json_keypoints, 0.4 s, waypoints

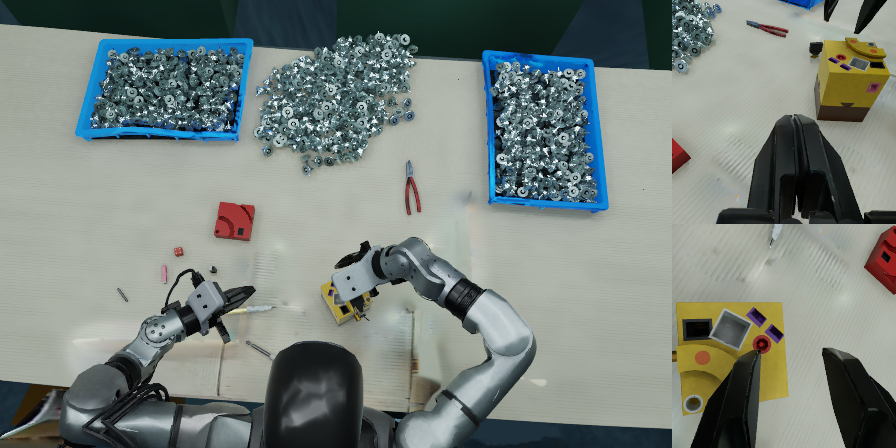R 277 -14 140, -3 59 -81, 83 46 31, 34. L 234 151 149, 54 -77 -33, -82 -58 1, 0. Camera 42 -8 1158, 31 1 -95, 7 -100 1
{"right": {"points": [280.7, -85.3, 237.2, 255.2, -26.8, 132.1, 299.7, -2.1, 148.7]}, "left": {"points": [168.6, 243.7, 188.9, 225.9, 145.5, 149.0, 242.2, 157.1, 148.9]}}

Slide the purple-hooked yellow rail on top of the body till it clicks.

{"right": {"points": [284.6, -165.1, 208.4, 282.9, -78.9, 120.6, 336.0, -85.0, 130.5]}, "left": {"points": [168.7, 243.6, 189.0, 225.8, 145.4, 149.1, 242.2, 156.9, 149.0]}}
